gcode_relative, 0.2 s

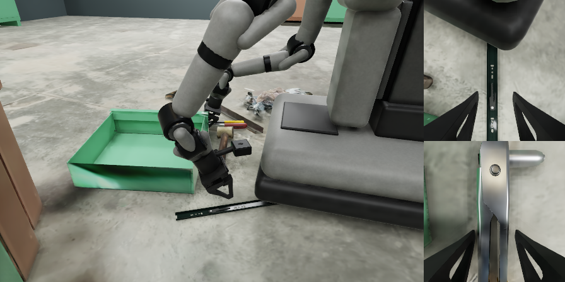R 467 -235 19, 31 -1 -95, 24 -97 9, 57. L 269 252 83, -43 -23 -87, -46 89 -1, 49. Camera 153 797 543, 24 -83 -50, -96 -27 0

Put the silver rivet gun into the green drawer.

T1 G91 G1 X-0.1 Y0.5 Z-0.3 A0.0 B0.0 C0.0 S14.7
T2 G91 G1 X0.0 Y0.0 Z0.0 A0.0 B0.0 C0.0 S49.9
